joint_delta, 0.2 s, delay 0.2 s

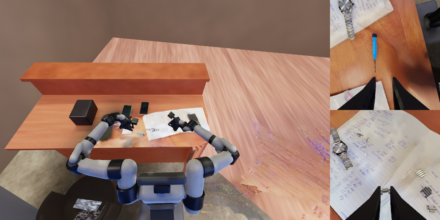R joints -48 54 -53 -111 55 33 -14, 501 -65 65, 42 61 -67, 82 -58 -1, 12. L joints -45 71 -38 -108 12 4 -83, 435 226 100, -11 -41 -91, -97 25 0, 21. Camera -121 0 1042, 62 -2 -79, -2 -100 2

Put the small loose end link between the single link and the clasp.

R515505528507691555773495 L500500500500500500500501
